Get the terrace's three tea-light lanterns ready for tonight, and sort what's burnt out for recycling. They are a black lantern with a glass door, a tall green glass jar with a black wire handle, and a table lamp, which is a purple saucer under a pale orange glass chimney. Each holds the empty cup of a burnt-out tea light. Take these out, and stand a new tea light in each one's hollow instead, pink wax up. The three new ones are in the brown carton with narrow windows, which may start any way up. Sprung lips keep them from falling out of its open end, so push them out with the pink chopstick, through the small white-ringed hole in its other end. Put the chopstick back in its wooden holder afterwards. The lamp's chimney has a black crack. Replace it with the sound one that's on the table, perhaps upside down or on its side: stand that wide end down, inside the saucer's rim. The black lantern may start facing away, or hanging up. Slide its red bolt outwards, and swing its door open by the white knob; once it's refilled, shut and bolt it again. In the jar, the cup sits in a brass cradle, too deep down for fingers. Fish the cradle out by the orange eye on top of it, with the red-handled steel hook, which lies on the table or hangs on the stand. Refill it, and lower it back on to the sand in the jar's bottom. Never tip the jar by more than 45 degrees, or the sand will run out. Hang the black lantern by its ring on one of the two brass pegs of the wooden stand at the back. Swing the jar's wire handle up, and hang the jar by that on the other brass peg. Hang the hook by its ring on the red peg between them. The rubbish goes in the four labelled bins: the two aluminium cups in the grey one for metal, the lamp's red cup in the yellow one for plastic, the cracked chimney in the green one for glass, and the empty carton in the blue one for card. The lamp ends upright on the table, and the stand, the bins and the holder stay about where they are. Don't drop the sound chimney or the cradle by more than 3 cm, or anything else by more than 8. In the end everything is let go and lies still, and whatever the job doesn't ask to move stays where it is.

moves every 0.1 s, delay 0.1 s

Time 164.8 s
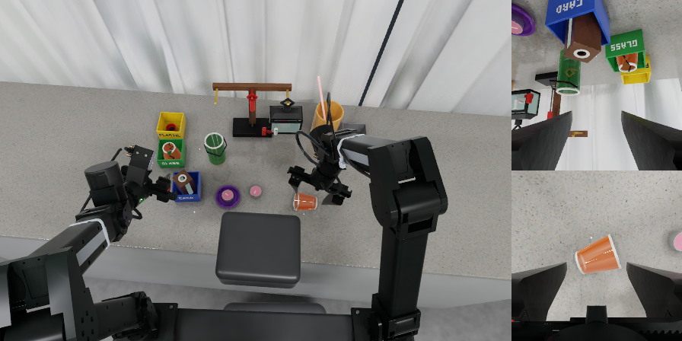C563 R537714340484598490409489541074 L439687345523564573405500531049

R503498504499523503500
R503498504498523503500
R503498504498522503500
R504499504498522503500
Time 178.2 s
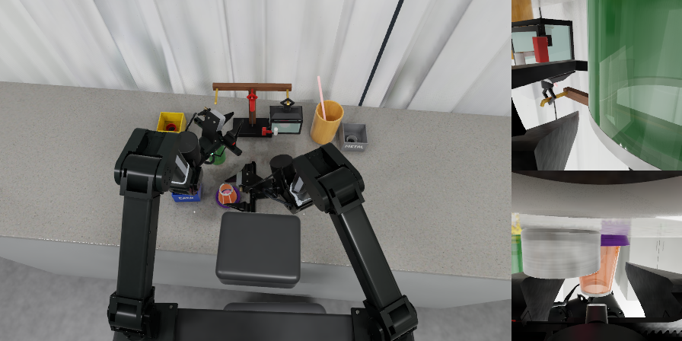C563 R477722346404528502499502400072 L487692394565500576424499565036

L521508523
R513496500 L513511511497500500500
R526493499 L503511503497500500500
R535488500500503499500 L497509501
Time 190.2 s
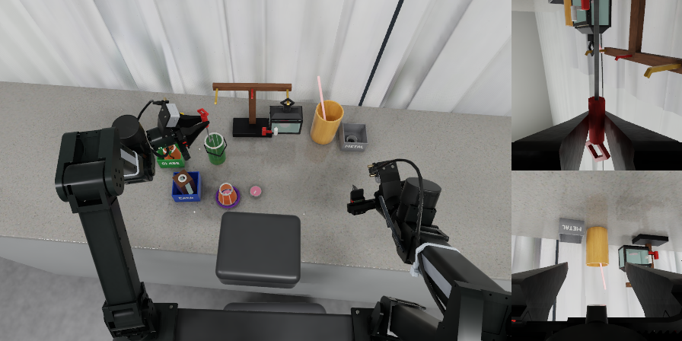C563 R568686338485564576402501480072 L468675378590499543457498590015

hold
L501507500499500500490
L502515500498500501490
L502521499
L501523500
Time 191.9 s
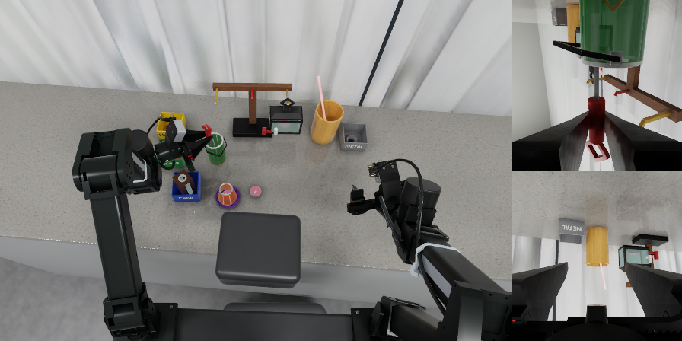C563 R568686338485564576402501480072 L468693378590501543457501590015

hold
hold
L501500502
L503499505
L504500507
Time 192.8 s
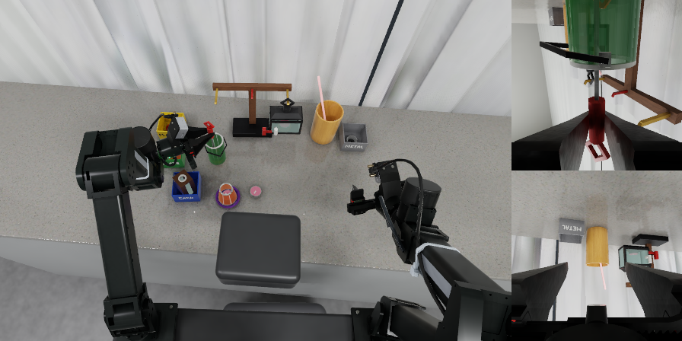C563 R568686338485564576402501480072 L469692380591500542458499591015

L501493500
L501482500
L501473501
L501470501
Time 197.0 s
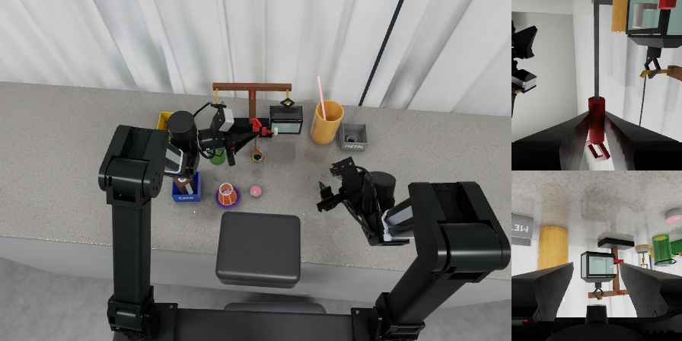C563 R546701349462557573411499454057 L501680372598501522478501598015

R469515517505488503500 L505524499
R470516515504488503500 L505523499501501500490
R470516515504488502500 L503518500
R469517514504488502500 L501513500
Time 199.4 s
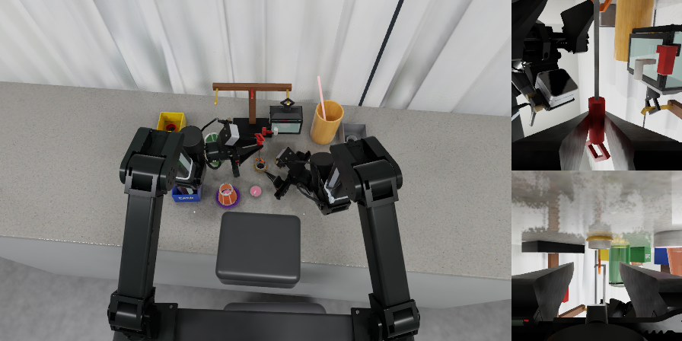C563 R510721368427542554441501419057 L503695372598501521479500598015

R500504497
R500502498
R500502499
hold
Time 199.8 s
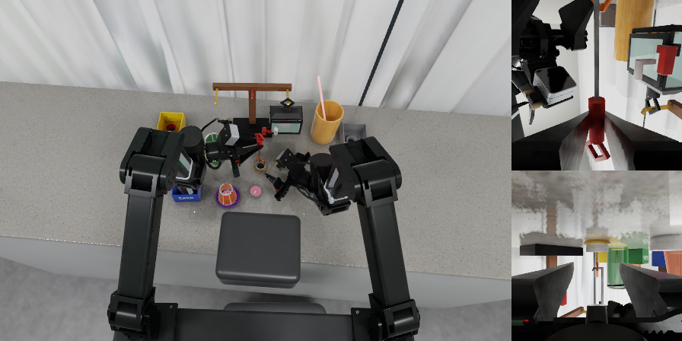C563 R510722367427542553442501419057 L503695372598501521479500598015

hold
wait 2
R496503505500494500500
R492505509500488500500
R489508510500489500500
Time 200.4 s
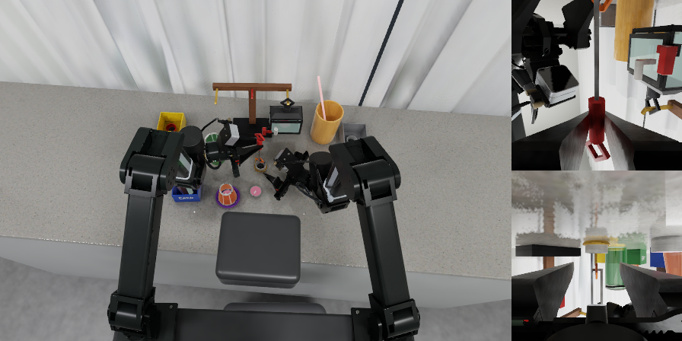C563 R509723369424542550446501416057 L503695372598501521479500598015

R487510508500492500500
R484511506499496500500
R483509507
R489505505
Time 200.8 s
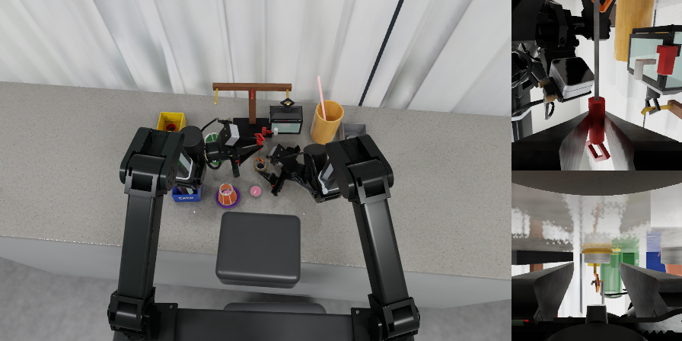C563 R503726372419541542454501411057 L503695372598501521479500598015

R497503503
R502502502499501499470
R502501502500501499470
R502501502500501500483
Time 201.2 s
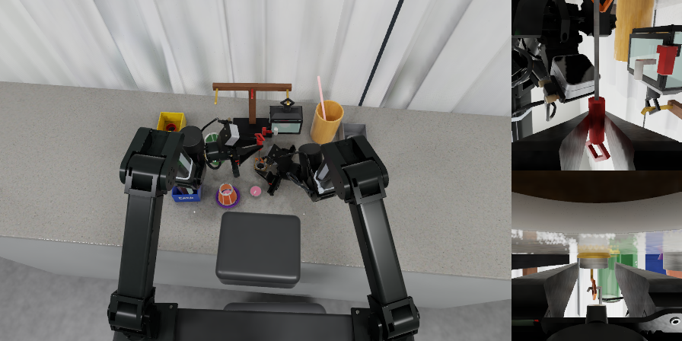C563 R501727372419542541455501411039 L503695372598501521479500598015

R502500503500502500494
R502500503500501500494
R502500502500501500494
R501500501500501500504
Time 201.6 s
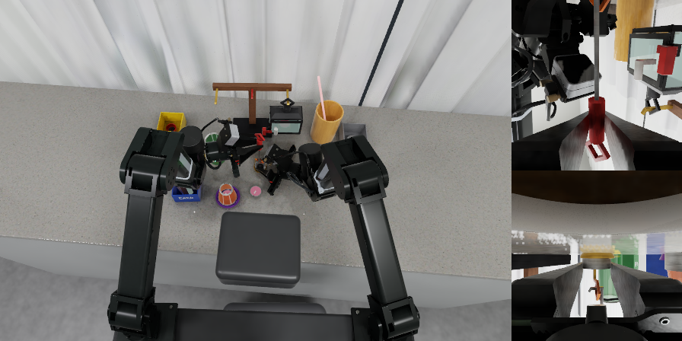C563 R502727373419542542454501411034 L503695372598501521479500598015

hold
R500493500
R500486499
R500487500
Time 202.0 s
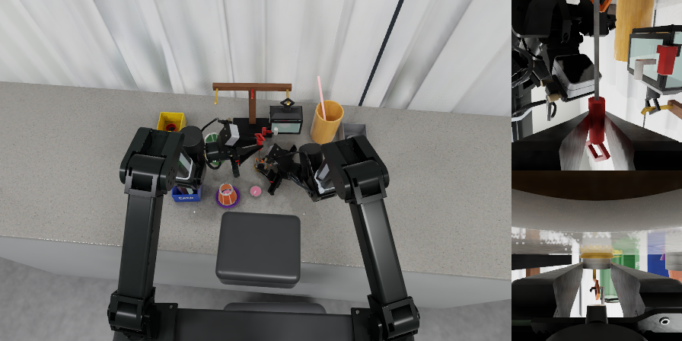C563 R502726373420542542454501411034 L503695372598501521479500598015

R499491501
R506497497
R513498494
R516496493
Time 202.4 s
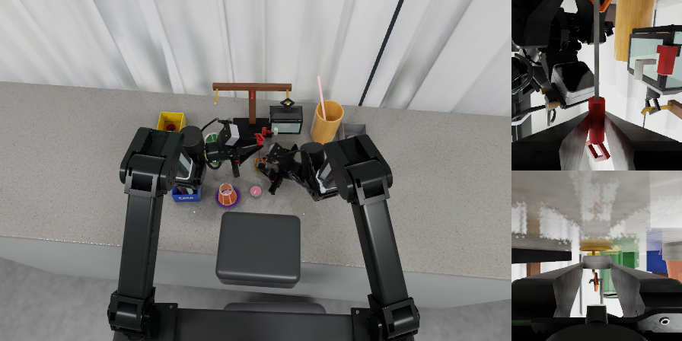C563 R503725372420543542453500412034 L503695372598501521479500598015

R515494493
R513492493502498500500
R514492493502498500500
R519487491500499499500
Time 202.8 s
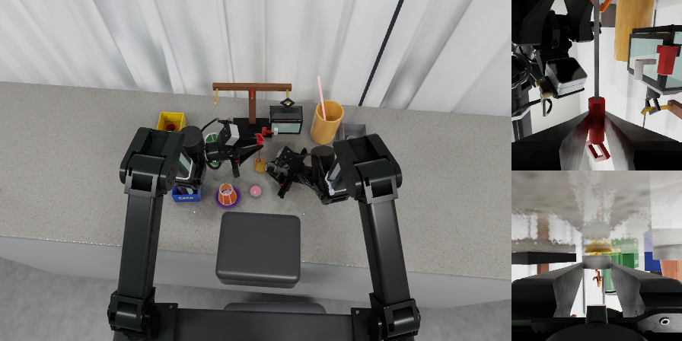C563 R510725369421544543452499412034 L503695372598501521479500598015

R525482489499501497500
R534470489496503494500
R541464488494504491500
R542472491493505490500
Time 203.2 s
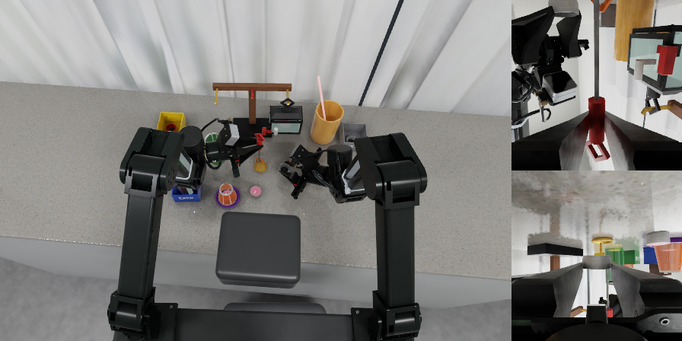C563 R521717366425549544449499414034 L503695372598501521479500598015

R540486494492505490500
R537494494491505490500
R523495496495503494500
R523496503496503494500
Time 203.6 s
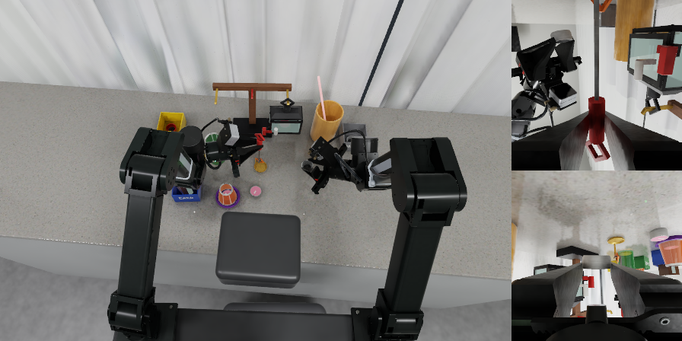C563 R536711364435562544442497419034 L503695372598501521479500598015

R528498509494503493500
R537497514493505491500
R525498507495503493500
R520500510495503494500
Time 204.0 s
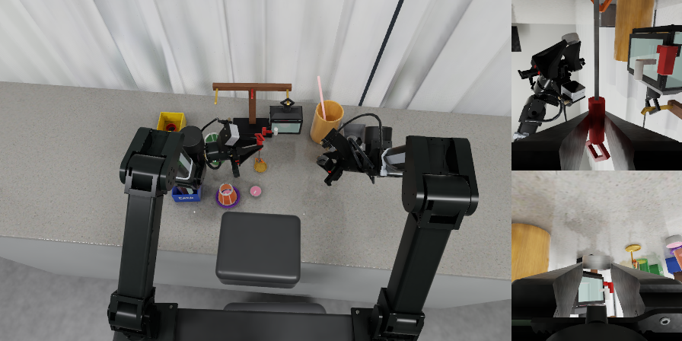C563 R547710369444570544437497423034 L503695372598501521479500598015

R521500518494503494500
R528499525494505493500
R519501513495503495500
R517501513495502495500
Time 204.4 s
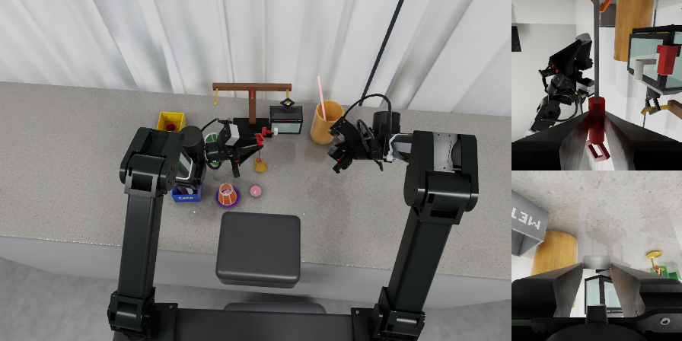C563 R556710376452577542432498427034 L503695372598501521479500598015

R520500520494503494500
R526499526494504493500
R518500515495503496500
R517502513494503496500
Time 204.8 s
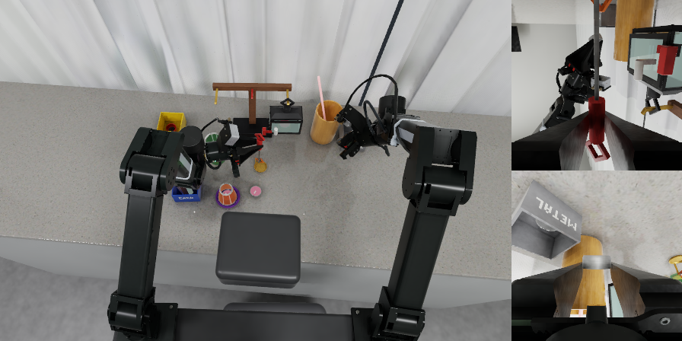C563 R564710385461583540428500430034 L503695372598501521479500598015

R520501520493503495500
R524500524493504493500
R517500513495503495500
R512508507495502497500
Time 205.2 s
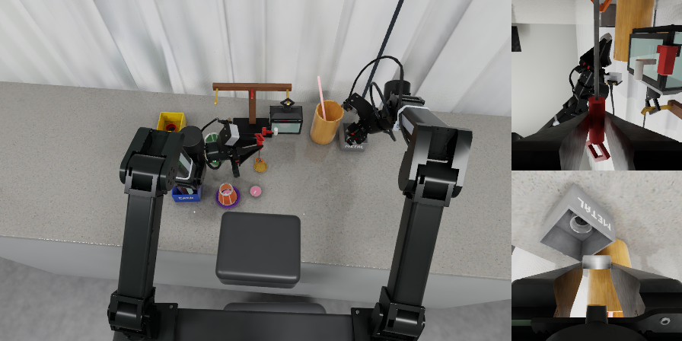C563 R572710394469588537425501434034 L503695372598501521479500598015

R509513508496501498500
R510514508496501498500
R506508503
R502507500
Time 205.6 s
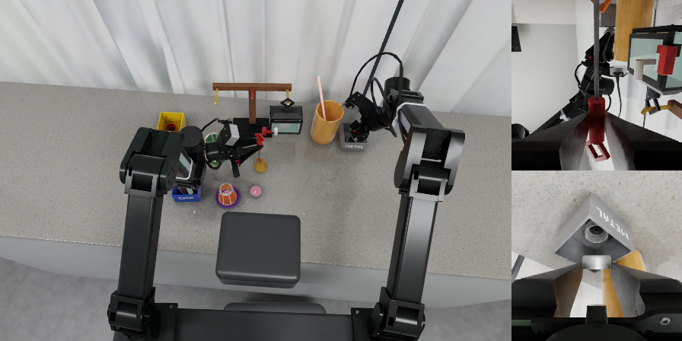C563 R576715397473590533423501436034 L503695372598501521479500598015

R499508500
R499509501
R498508501
R498507501
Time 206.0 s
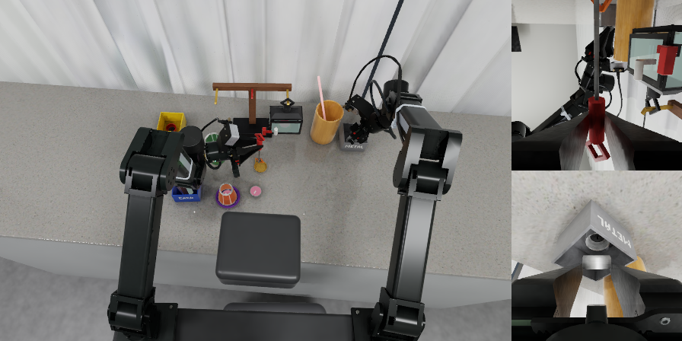C563 R576718397473591532423500436034 L503695372598501521479500598015

R498508501
R498509500
R497507500
R497503500
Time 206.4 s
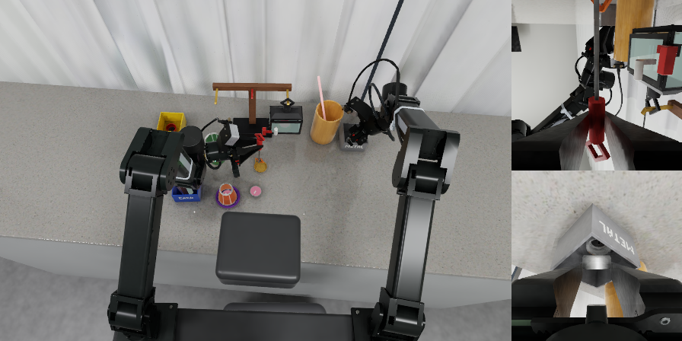C563 R576720397473591533423500436034 L503695372598501521479500598015

R497501500
R497500500
R497500500
R497500499
R498500499
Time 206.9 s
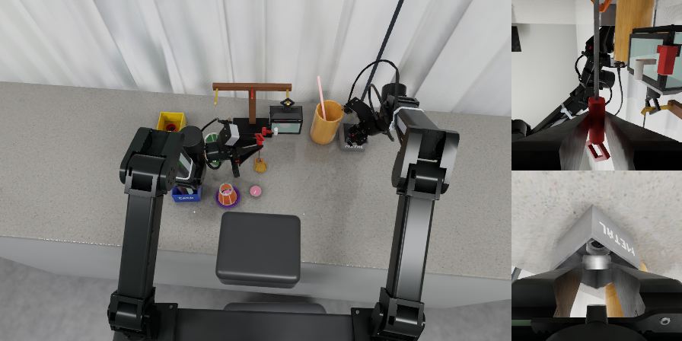C563 R576721397473591533423500436034 L503695372598501521479500598015

hold
hold
R499500500500500500515
R500500500500500500515
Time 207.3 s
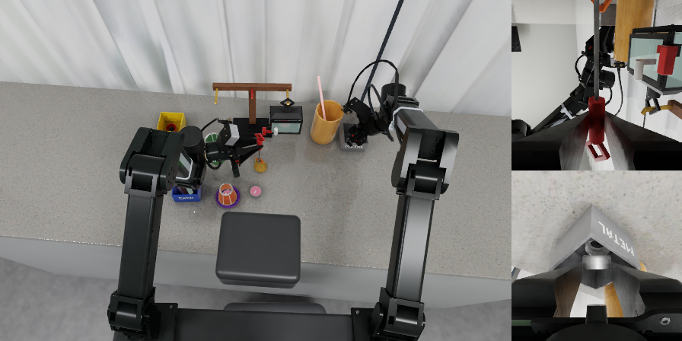C563 R576721397473591533424500436036 L503695372598501521479500598015

R503487498500500500510
R505473495
R492471488502497503500
R479477484505494506500
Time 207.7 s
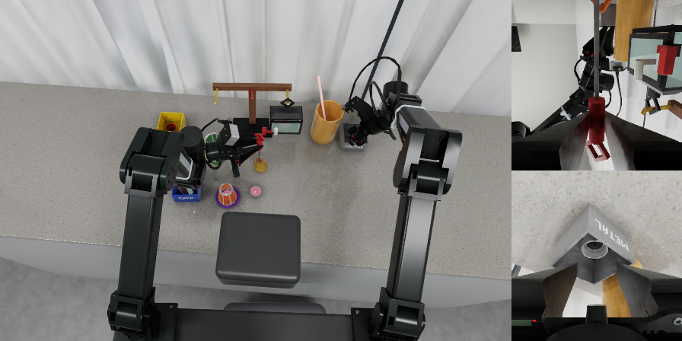C563 R576716395473591532424500435047 L503695372598501521479500598015

R477489487504494507500
R474493489506493507500
R471493487507492507500
R466493485508490508500
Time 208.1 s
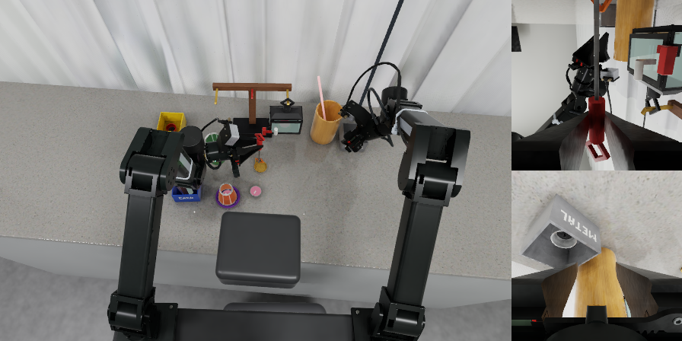C563 R567713388462587532429496429047 L503695372598501521479500598015

R476493493506493506500
R477493492506494506508
R473494488507493507508
R465494484507491509505
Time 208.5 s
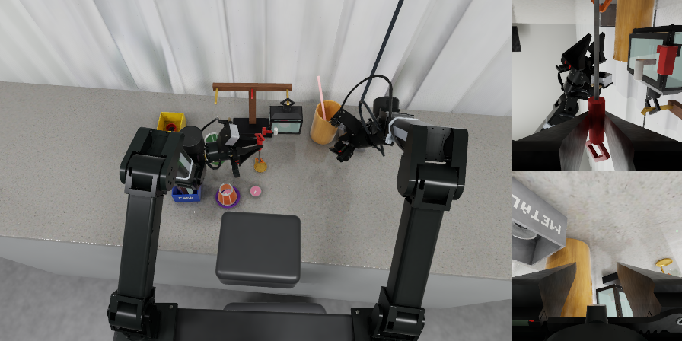C563 R557713382452582533436494423052 L503695372598501521479500598015

R476493492506493507500
R477492492507494507500
R473493488507493507500
R465494484507491509500
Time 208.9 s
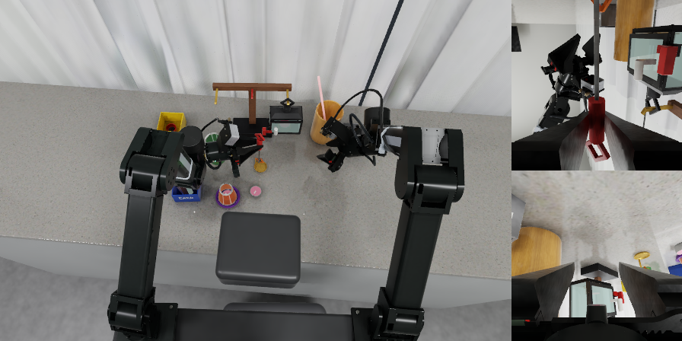C563 R547713376442575532444493417055 L503695372598501521479500598015

R475493490506493507500
R477493491506494507500
R473493488507493507500
R466493483507491509500
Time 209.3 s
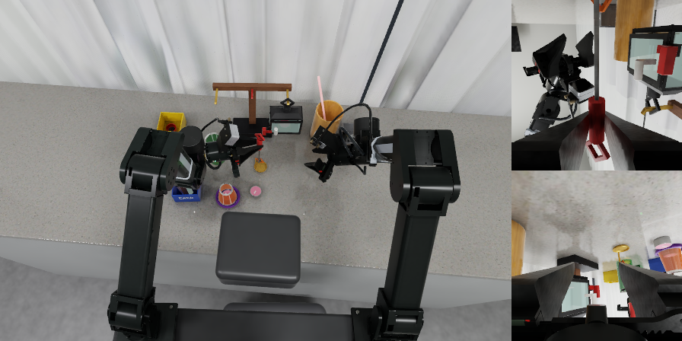C563 R537713370433567530453493412055 L503695372598501521479500598015

R476493490505494507500
R477495491505494507500
R473498487506494508500
R466500481506492509500
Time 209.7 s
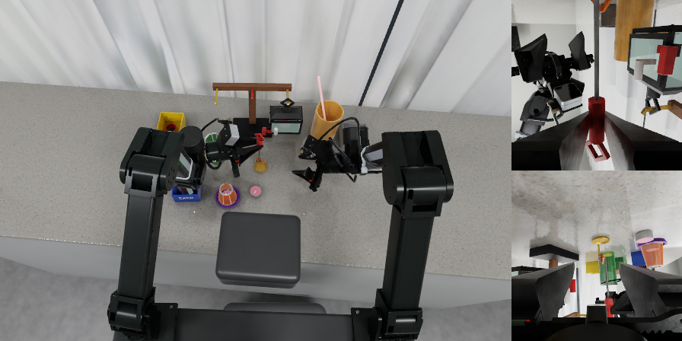C563 R527712364424559527462494408055 L503695372598501521479500598015

R477499489505494507500
R479504491504495507500
R476509487504494507500
R472512483504493508500
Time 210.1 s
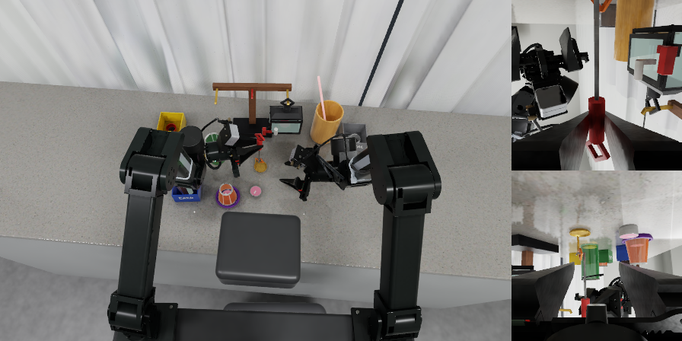C563 R517714358417551524470497405055 L503695372598501521479500598015

R478506489504495507500
R484504493504497505500
R486504494503497504500
R487505493502497504500
